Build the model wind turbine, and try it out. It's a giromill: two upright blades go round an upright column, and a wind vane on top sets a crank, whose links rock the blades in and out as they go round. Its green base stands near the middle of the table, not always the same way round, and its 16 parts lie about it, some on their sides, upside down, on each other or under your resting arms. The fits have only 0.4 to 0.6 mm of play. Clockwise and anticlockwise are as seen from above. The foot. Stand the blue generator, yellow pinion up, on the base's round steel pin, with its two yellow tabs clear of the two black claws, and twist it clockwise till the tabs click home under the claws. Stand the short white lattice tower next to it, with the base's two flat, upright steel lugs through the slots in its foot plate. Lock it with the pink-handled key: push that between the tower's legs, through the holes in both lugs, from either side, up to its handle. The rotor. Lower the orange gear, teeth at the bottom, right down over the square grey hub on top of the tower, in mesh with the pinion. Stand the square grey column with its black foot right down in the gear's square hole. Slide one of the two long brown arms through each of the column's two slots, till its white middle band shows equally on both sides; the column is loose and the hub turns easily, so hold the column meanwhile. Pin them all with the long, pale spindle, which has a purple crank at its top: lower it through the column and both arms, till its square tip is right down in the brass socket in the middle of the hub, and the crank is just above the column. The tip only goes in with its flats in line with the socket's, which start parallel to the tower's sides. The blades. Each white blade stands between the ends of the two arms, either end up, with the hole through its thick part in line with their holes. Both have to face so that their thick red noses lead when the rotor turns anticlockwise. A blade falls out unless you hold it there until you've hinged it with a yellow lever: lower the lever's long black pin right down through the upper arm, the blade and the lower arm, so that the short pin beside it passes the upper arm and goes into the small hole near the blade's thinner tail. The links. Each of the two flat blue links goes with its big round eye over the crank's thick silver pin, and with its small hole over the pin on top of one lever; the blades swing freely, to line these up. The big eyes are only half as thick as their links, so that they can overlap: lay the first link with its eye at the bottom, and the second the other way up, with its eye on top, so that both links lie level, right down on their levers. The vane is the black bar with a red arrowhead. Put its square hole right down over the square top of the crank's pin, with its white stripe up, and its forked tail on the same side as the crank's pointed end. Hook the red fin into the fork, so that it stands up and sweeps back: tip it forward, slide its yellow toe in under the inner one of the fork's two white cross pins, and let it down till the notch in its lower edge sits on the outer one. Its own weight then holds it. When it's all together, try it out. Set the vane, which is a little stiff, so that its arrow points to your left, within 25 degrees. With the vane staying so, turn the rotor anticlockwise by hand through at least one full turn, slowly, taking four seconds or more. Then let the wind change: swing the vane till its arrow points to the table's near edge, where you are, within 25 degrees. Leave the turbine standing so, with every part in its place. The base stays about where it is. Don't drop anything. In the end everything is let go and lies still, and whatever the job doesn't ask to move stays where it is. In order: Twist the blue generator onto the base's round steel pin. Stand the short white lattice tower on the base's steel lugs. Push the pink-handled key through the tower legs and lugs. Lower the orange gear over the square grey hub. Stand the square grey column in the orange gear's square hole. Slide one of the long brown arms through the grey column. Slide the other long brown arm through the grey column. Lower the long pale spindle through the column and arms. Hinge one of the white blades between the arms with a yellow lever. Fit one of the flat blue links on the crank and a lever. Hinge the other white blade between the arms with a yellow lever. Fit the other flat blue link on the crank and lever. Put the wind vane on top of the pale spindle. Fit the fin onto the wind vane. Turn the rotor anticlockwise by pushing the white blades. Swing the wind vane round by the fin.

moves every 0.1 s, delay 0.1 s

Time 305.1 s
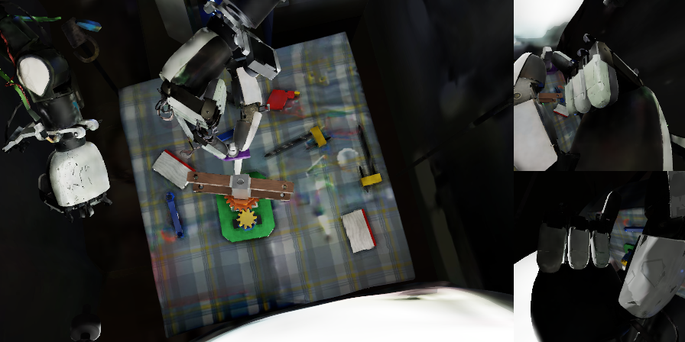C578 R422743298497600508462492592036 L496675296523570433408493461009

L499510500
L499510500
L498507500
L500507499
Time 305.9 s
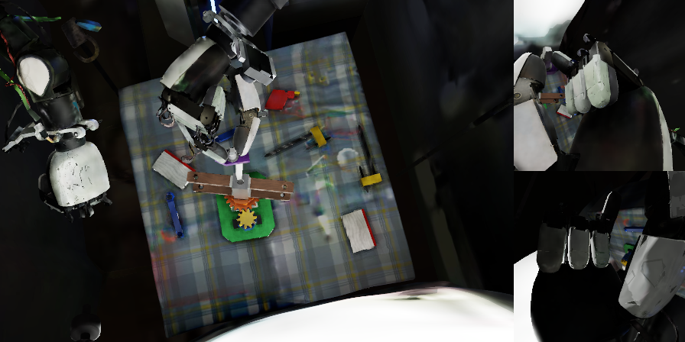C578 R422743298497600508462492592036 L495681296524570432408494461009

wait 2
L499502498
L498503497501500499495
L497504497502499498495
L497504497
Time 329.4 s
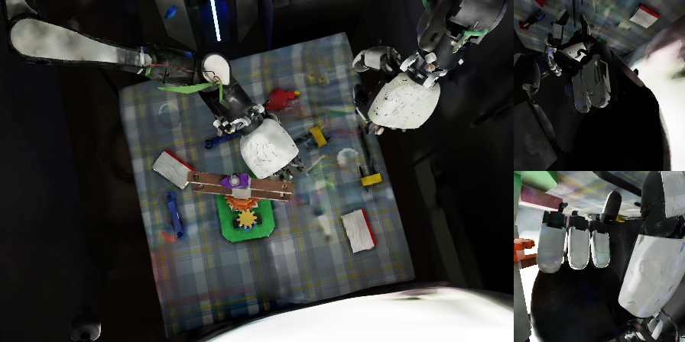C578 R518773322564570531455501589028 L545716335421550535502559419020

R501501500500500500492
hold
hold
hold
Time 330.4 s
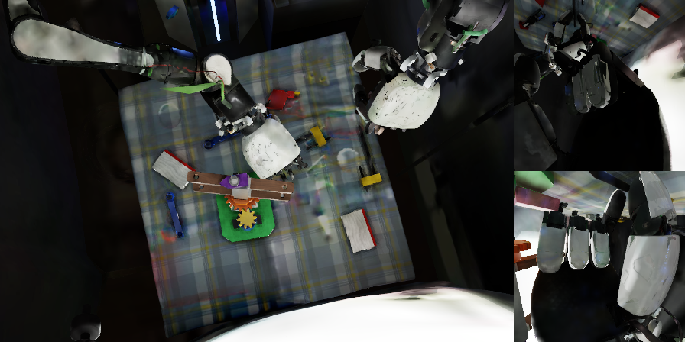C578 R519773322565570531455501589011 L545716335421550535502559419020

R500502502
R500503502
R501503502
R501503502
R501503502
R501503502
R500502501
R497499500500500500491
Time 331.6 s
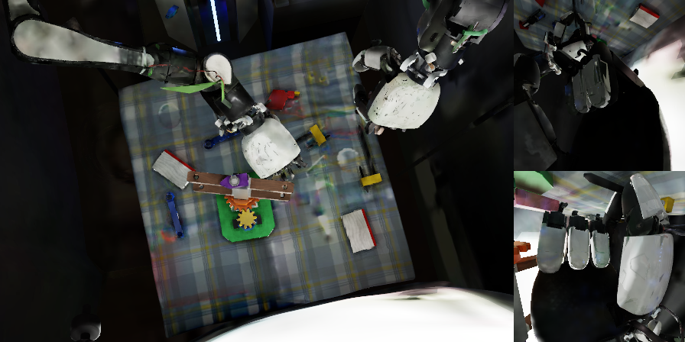C578 R519774323565570531455501589000 L545716335421550535502559419020

hold
R502501501
R503502501
R503503502
R503504501
R502503501
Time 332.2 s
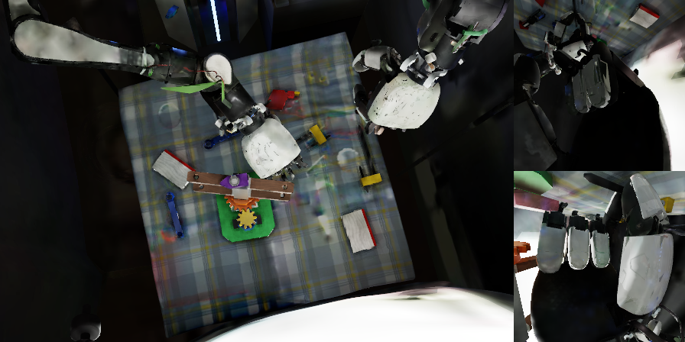C578 R519774323565569531455502589000 L545716335421550535502559419020

R501502501
R500502501
R500502501
R500500500
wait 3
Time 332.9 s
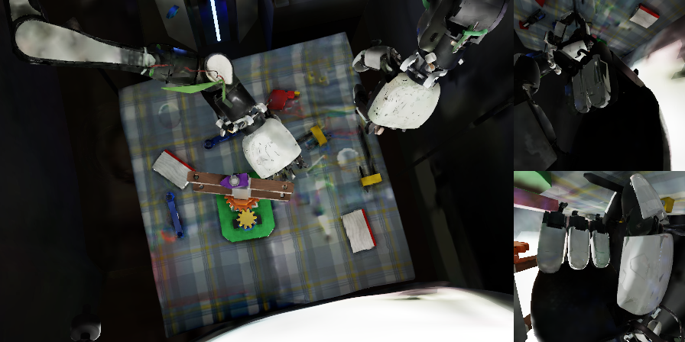C578 R520774322565569531455502590000 L545716335421550535502559419020

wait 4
R500490500
R500480500
R501474501
R501470498
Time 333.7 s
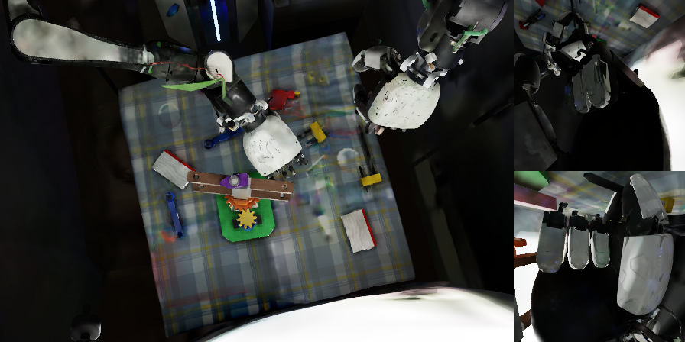C578 R519770324563570533454500589000 L545716335421550535502559419020

R501479497
R500490498
R499497499
hold
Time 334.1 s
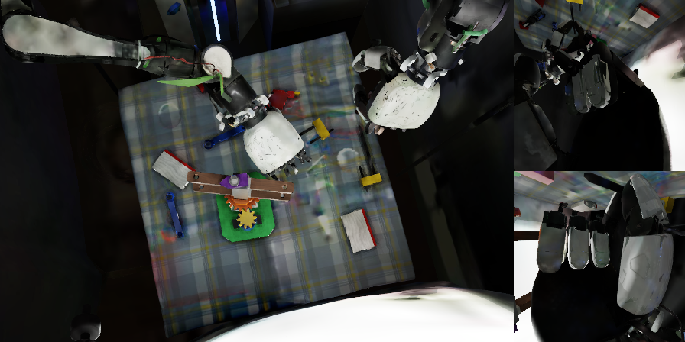C578 R520765323564570532454501589000 L545716335421550535502559419020

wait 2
R494485500495501499500 L500500500500500500512
R489472501491501499500 L500500500500500500512
R490476501493501499500 L500500500500500500510
R487474500491502498500 L500500500500500500508
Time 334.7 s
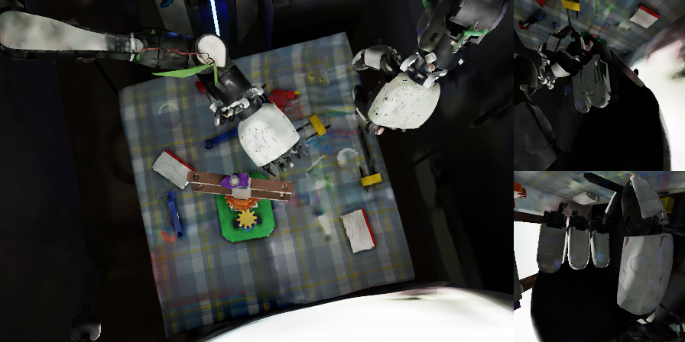C578 R517758324565571526455508589000 L545716335421550535502559419027

R482471501488502498500 L500500500500500500506
R485477502490501499500 L500500500500500500505
R483477502490502499500 L500500500500500500505
R479473501487503499500 L500500500500500500505
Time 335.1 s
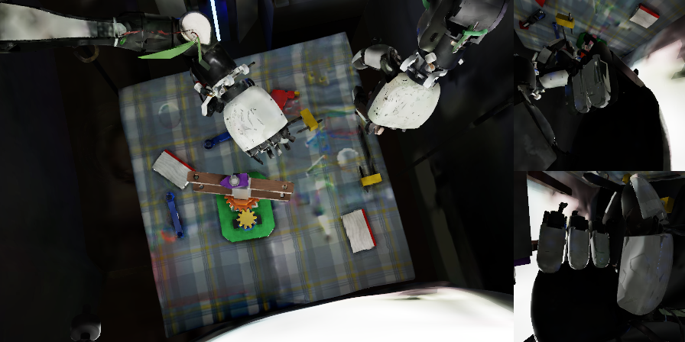C578 R512751325566573517457519588000 L545716335421550535502559419028

R484479501489502499500
R483479501489502498500
R479474502486502498500
R483480503489502499500
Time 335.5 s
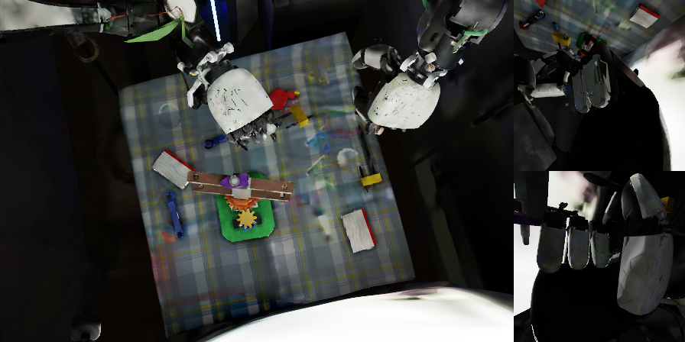C578 R505740326569572501460537584000 L545716335421550535502559419029

R481480502489502499500 L486500497
R477475502486503499500 L472500493
R482480502489502499500 L477500495
R481480502488502499500 L472498494499503499500
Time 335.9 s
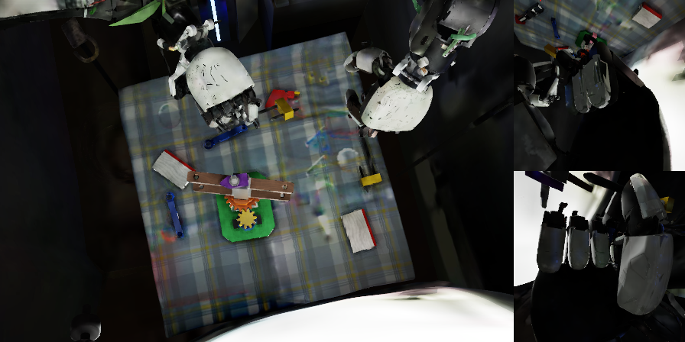C578 R498731326570570487463550578000 L539716333420549534502560420029

R477476502484502499500 L468499493
R481481503488502499500 L476500495
R479482502488503499500 L473499494
R476478503484503499500 L467499492
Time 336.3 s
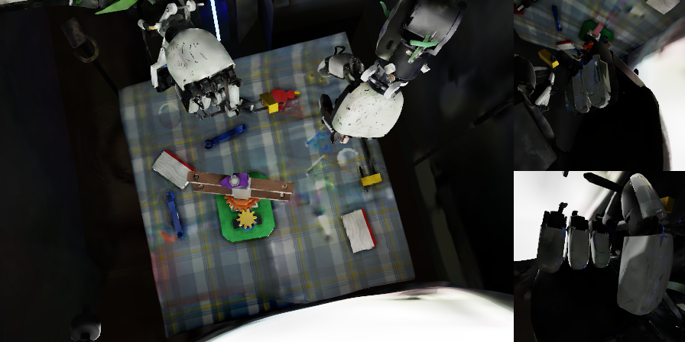C578 R492725327571566476466562570000 L530716331420549535502560420029

R482483502488502499500 L476500494
R483491502490502499500 L475499495
R482494502489502499500 L475500494
R482495502489502499500 L476501494
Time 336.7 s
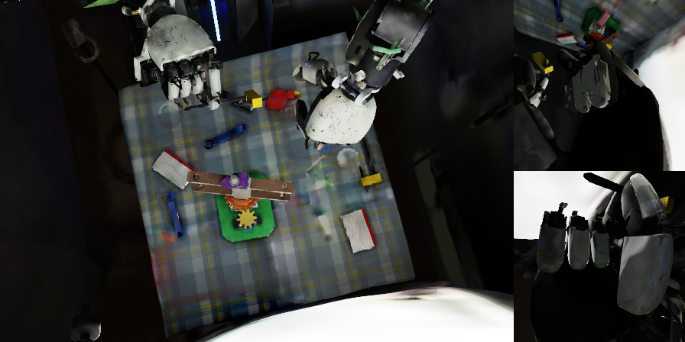C578 R485720328571560463469574560000 L520716329420549535502560420029

R489497501493501500500 L483500497
R496499500 L486499498
L487499497
L488500497
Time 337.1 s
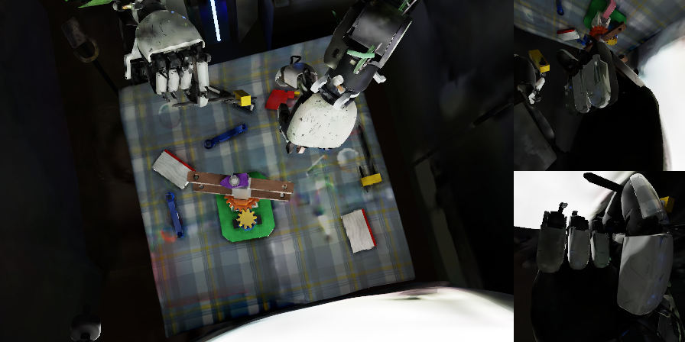C578 R482719329571557458469578554000 L513716327421550535502560420029

L488500497
L491500498
L492500498
L492500498
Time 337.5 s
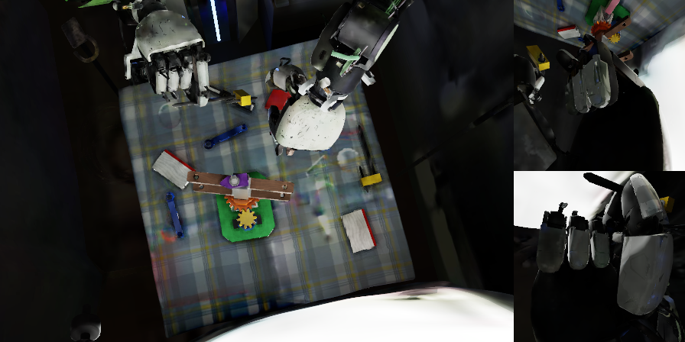C578 R482719329571557458469578554000 L510716327421549535502560420029

L492500497
L494500498
L497500499
hold
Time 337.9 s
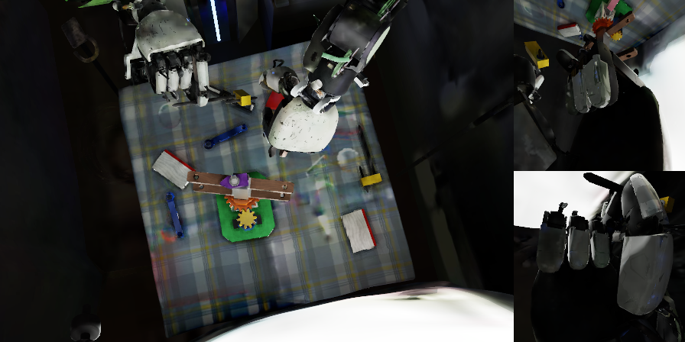C578 R482719329571557458469578554000 L507716326421550536501560420029

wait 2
L493504502
L487509505
L489507505
L489506506501502499500
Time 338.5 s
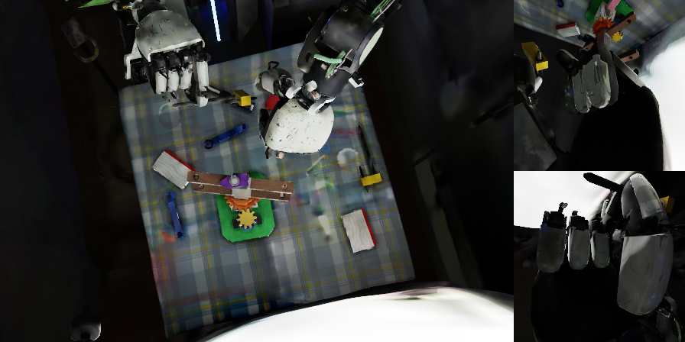C578 R482719329571557458469578554000 L505718327421550535502560420029

L489506505
L489507506
L493504504
L495503503
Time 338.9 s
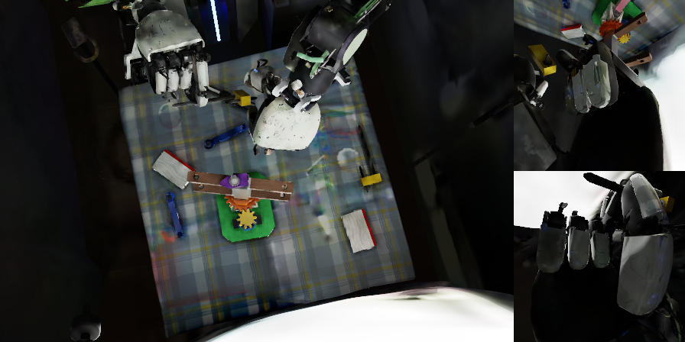C578 R482719329571557458469578554000 L501720328421550536502561421029

L495504503
L493505504
L493504504
L493504503
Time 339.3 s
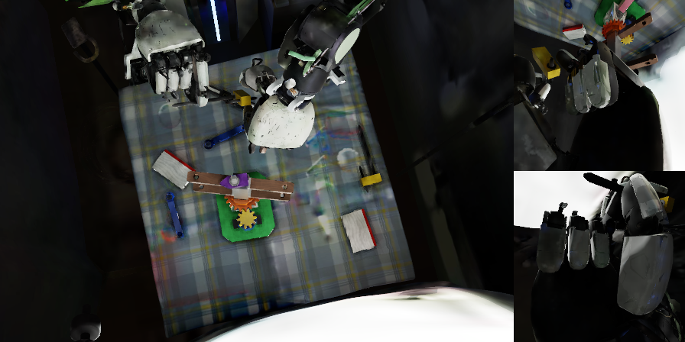C578 R482719329571557458469578554000 L499721329421550536502561421029

L495503503500502499500
L497502502
hold
hold
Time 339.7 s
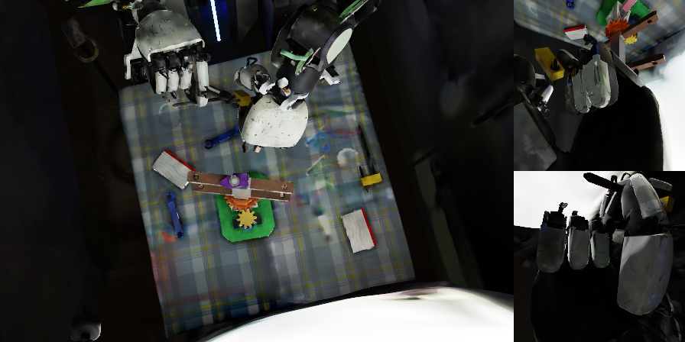C578 R482719329571557458469578554000 L498722330421550536502561420029

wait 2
L502499500
L504499500
L503498500500499501494
L502499500500499501494
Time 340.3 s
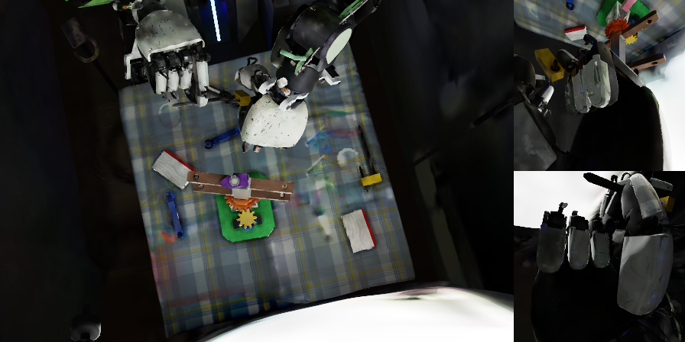C578 R482719329571557458469578554000 L498722330422551537501560420029

hold
hold
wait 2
L501499500500500500492
L500499500500500500492
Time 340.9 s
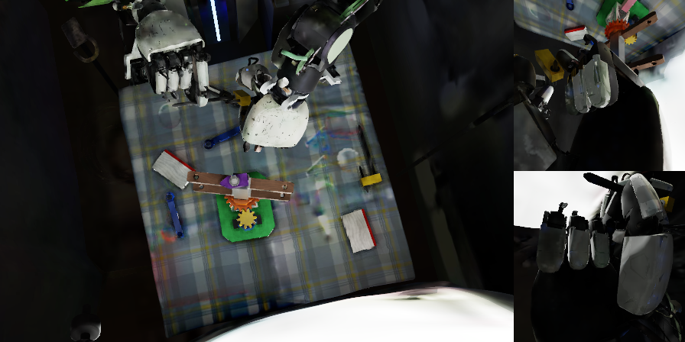C578 R482719329571557458469578554000 L498722330422550537501560420028

L500500500500500500495
hold
hold
hold
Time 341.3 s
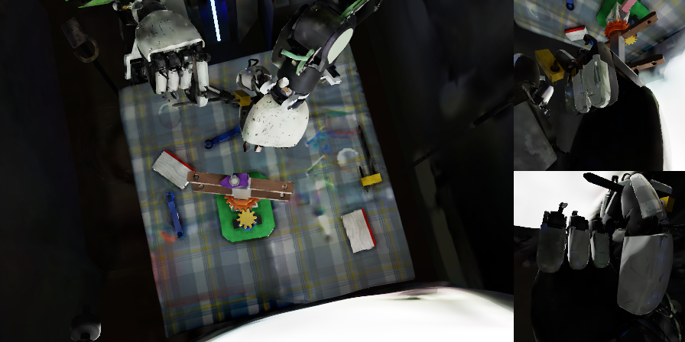C578 R482719329571557458469578554000 L498722330422550537501560420022

hold
L500500500500500500492
L500500500500500500492
L500500500500500500495
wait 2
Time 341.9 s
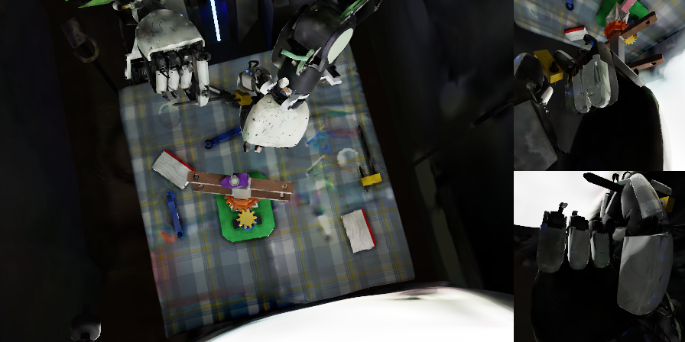C578 R482718329571556458469579554000 L498722330422550537501560420015

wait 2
L500499500500500500487
L500500500500500500487
L500500500500500500490
L500500500500500500490
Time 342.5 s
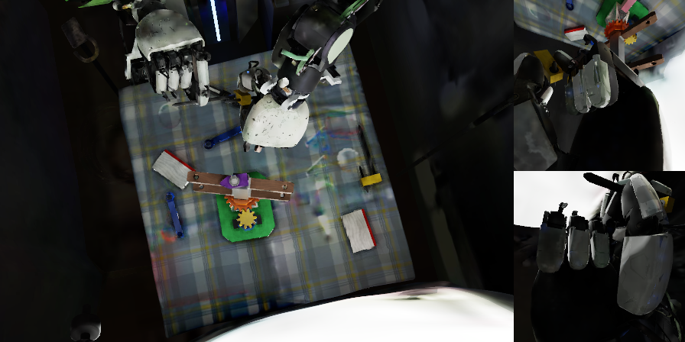C578 R482718329571556458470579554000 L498722330422551537501560420014

L500499500500500500490
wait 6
R499500500500500500514
R500500500500500500509
R500500500500500500506
hold
hold
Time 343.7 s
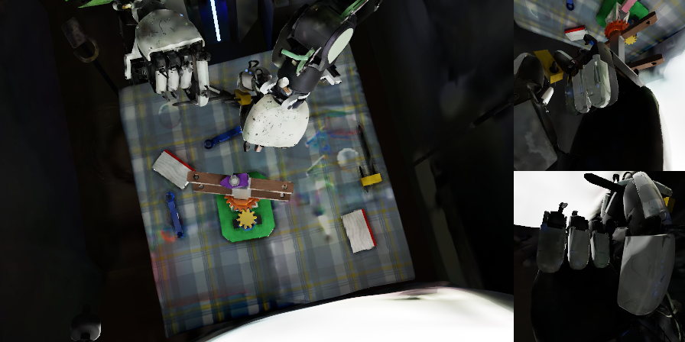C578 R482718329571556458470579554003 L498722330422550537501560420014

hold
R500500500500500500513
R500500500500500500513
R500500500500500500510
R500500501500500499507
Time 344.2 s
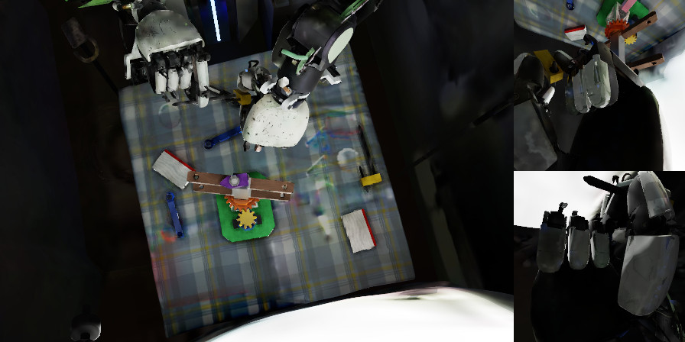C578 R482718329571557458470578554009 L498722330422550537501560420014

R500499500500500500505
R501499500500500500505
hold
R500501501500500500514
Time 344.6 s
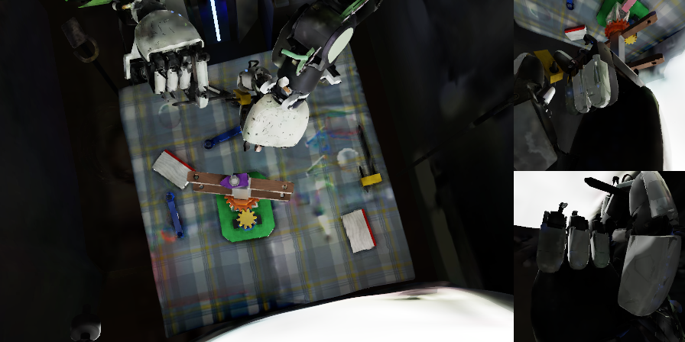C578 R481719329571557457470578554011 L498722330422550537501560420014

R500500501500500500514
R500499500500500500511
R500499500500500500508
R500500500500500500506
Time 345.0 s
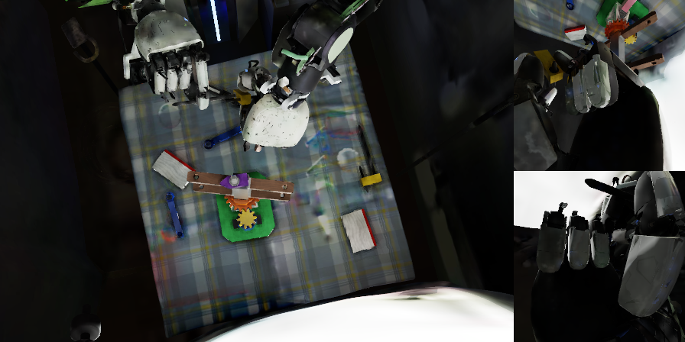C578 R481719329570557457470578554019 L498722330422550537501560420014

R501500500500500500505
R500500500500500500505
hold
R494492508500500500506
R489484515500500500506
R493476518500497501506
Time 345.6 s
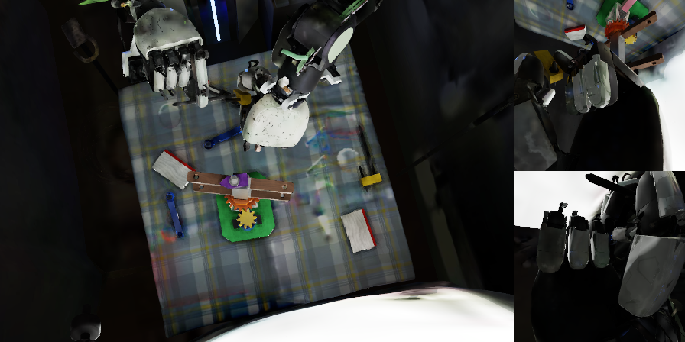C578 R480716332571557458470578555022 L498722330422550537501560420014

R499473516499495503505
R510471514498490507500
R517470513498487510500
R512479507498491507500
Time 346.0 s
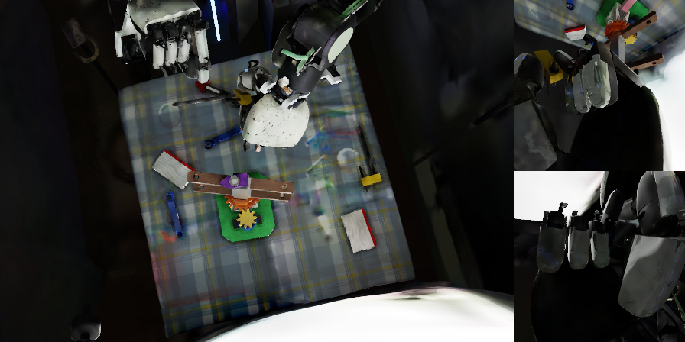C578 R484707338570563467456575549023 L498722330422550537501560420014

R508481506498490507500
R508482507499487510500
R502481502498486512540 L504504500495506497490
R496484497498486512540 L509507501490512495490
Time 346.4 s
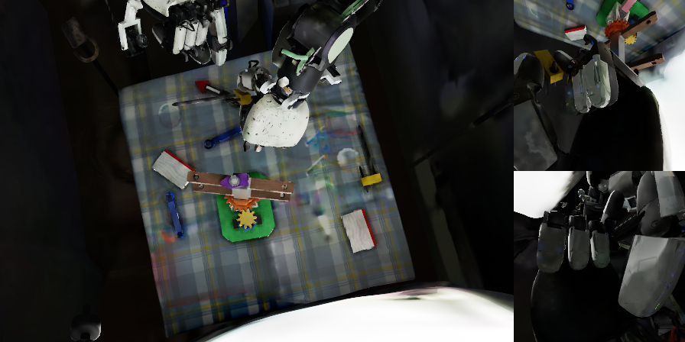C578 R488700342567571478438569538032 L499722330424552538500559419014

R484493483499487513532 L511507501488514494490
R474498473500487512519 L512507500488513494490
R466505465499491512512 L510506499490511495490
R465508465498494510508 L508505499492509496490
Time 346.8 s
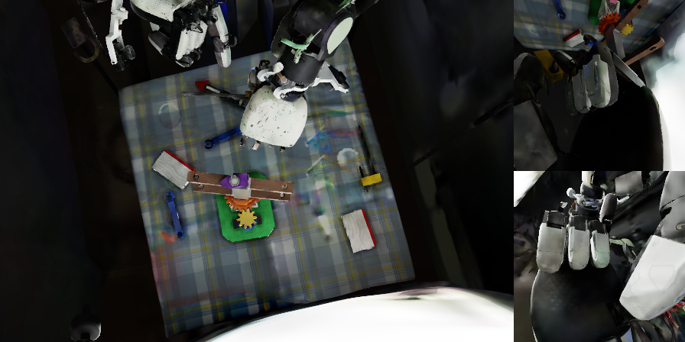C578 R481699333553583485420555523059 L503725330437565542488546412014

R471510473503493505506 L507504499493508496490
R482509485504494502505 L504503500495505498490
R481510482502496504500 L504502499495505498490
R477514479501495507500 L506503498493507496490
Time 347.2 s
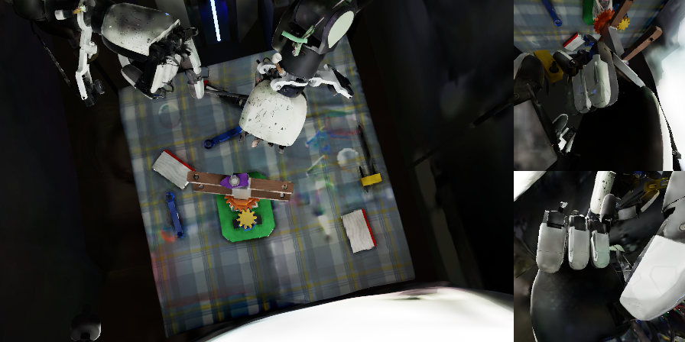C578 R473702325549587490415550517061 L505726330444571543481539410014

R474516476500494509500 L507503498492508495490
R481511482500497506500 L504502499495505497490
R483513483500496507500 L504502499495505497490
R482517482499492509500 L506502498493508496490
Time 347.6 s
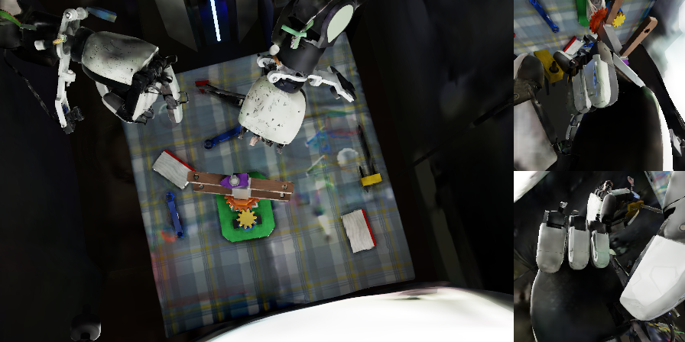C578 R464707318541591493410541512062 L507727329453578541475532409014

R478520478499492511500 L507502498492509495490
R477523477499491512500 L507501496491509495490
R479524478498489512500 L507501496490510494490
R486519485499492509500 L505501497492507496490
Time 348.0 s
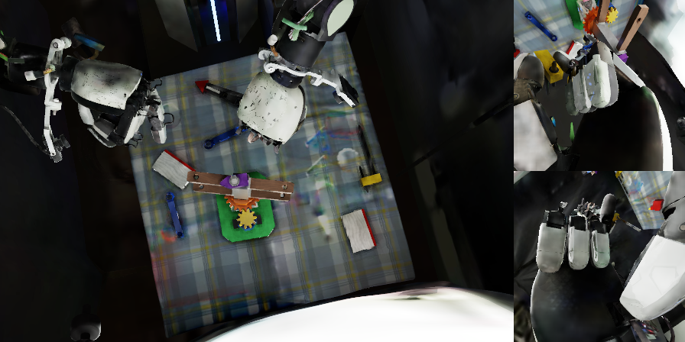C578 R456714310529596493404529501062 L510727327463585537466525409014

R489521487500490509500 L505500497492508495490
R490525486499486511500 L507499495489511493490
R492529487499484512500 L506497494487512493490
R496529489499483512500 L506497494487511493490
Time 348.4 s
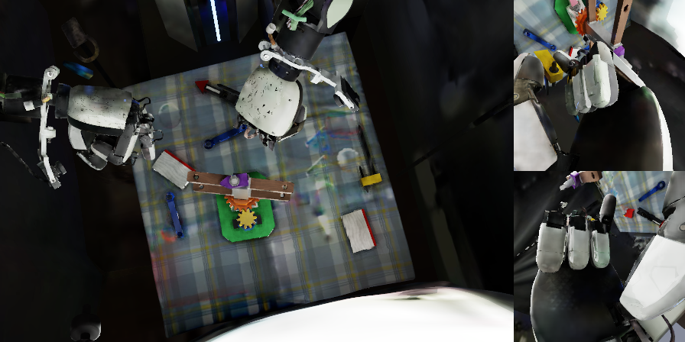C578 R451723304516598493402515485062 L512727325476593529455516412014

R501530494500482510500 L505496495487511492490
R505530496500481509500 L504495495487511492490
R508531501501481508500 L503493495487511492490
R511531504502480507500 L503492494487511492490
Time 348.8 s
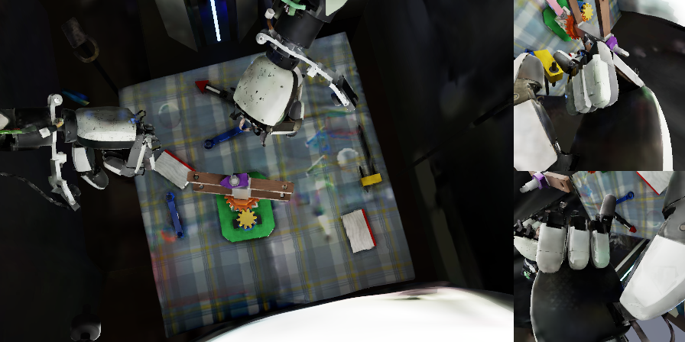C578 R450734302504600493407501462062 L514725323491599514442506419014

R513531508503480505500 L502491495487511492490
R515531510503480504500 L501491495487511493490
R517532515504480503500 L499490496486511493490
R518532518504479502500 L499489496486510492490
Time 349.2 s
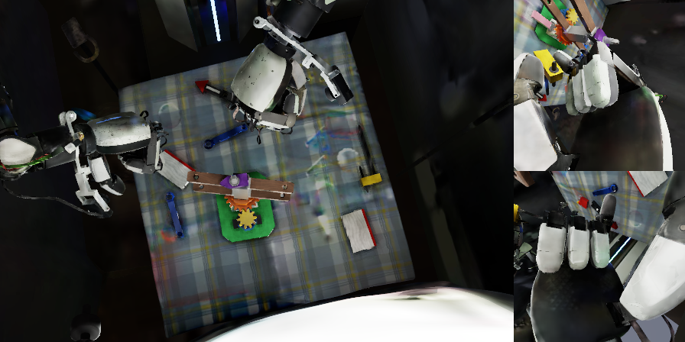C578 R454745304500600494421497439062 L515721320504600495430500429014

R519531521505480500500 L498487498486510492490
R519530523506481500500 L497486498486510492490
R513520517505488500500 L498491499492506496490
R507509508503494500500 L498491500491505496490
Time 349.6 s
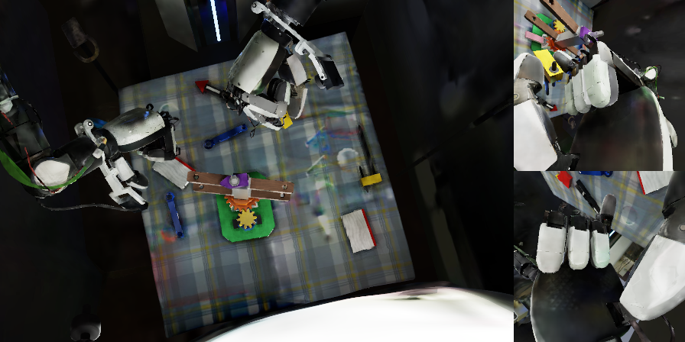C578 R461756312500600500440500420062 L514716319514596475420496440014

R503503502 L497487499488508493490
L494483500485510491490
L493482502485509493490
L493482503485509493490
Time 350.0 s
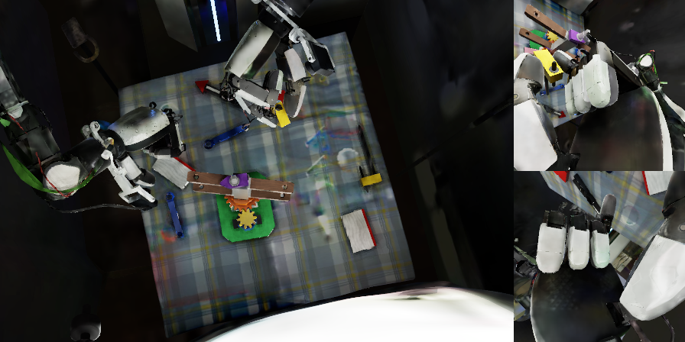C578 R462757312501600501441501419062 L513710318519589458414495450014

L493481504485509492490
L491481506485509492490
L490480507485509492490
L490481508486508493490
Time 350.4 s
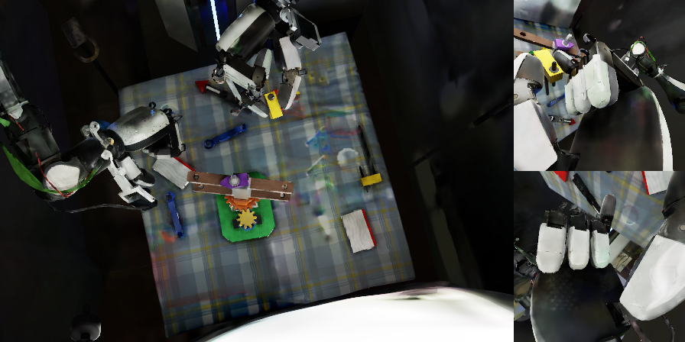C578 R462757312500600501441501419062 L509702320522573435407497464014

L492483507488506495490
L494486506490505496490
L495489506491504496490
L496492505493503497490
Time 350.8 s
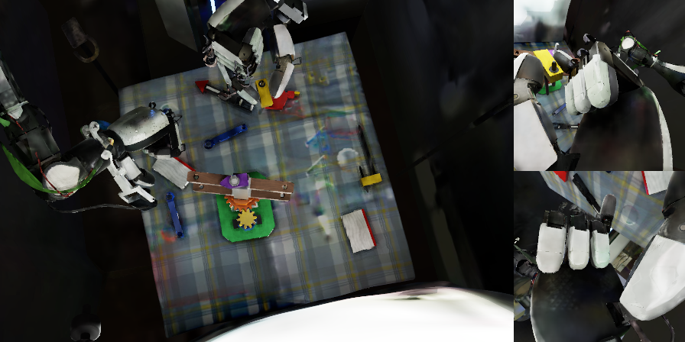C578 R462757312500600501441501419062 L506696322522562425404498471014

L496493504495503497490
L497493504496502498490
L497494504496502499490
L497492504495502498490
